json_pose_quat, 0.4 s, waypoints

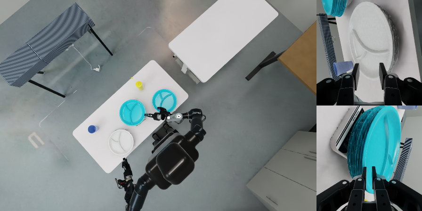R 363 -57 129, 63 51 -58, 45 37 82, 12. L 182 371 141, 78 -24 -58, -55 17 -82, 35. Camera 261 -131 1461, 7 -6 -100, -68 -74 0
{"right": {"position": [0.363, -0.057, 0.129], "rotation": [0.199, 0.381, 0.802, 0.414], "gripper": 0.012}, "left": {"position": [0.182, 0.371, 0.141], "rotation": [0.272, -0.526, 0.716, -0.370], "gripper": 0.035}}

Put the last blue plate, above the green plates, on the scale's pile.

{"right": {"position": [0.327, -0.109, 0.140], "rotation": [0.211, 0.401, 0.791, 0.412], "gripper": 0.020}, "left": {"gripper": 0.036}}
